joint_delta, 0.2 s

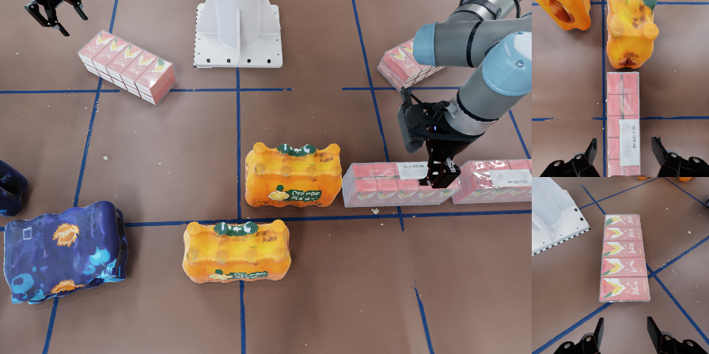R joints -47 -142 127 -30 38 63, 60 -441 104, 20 32 -93, 84 -54 -1, 69. L joints -54 -112 -100 -90 -125 43, 544 373 158, 0 0 -100, -100 1 0, 88. Camera 852 -4 791, -42 7 -90, 6 100 5

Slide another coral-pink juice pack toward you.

R500500500500500500501 L474493456567486527499
